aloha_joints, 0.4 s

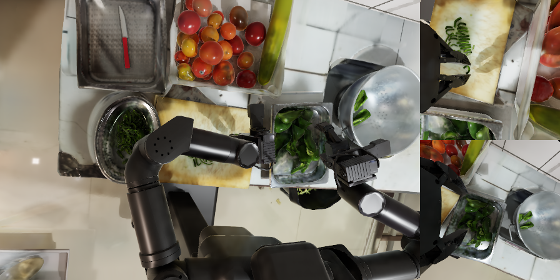R joints 69 -102 -66 -148 -164 -45 -84, 360 -290 336, 21 -13 -97, -89 -44 -13, 103. L joints 97 160 76 -113 164 -18 78, 324 -43 187, 1 0 -100, 19 -98 1, 28. Camera 385 339 1195, -8 -26 -96, 14 -96 25
[1.689, 2.799, 1.319, -1.972, 2.864, -0.317, 1.365, 0.27, 1.196, -1.774, -1.159, -2.592, -2.861, -0.783, -1.463, 1.00]

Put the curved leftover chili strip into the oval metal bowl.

[1.636, 2.548, 1.293, -2.032, 2.763, -0.098, 1.291, 0.24, 1.196, -1.774, -1.159, -2.592, -2.861, -0.783, -1.463, 1.00]
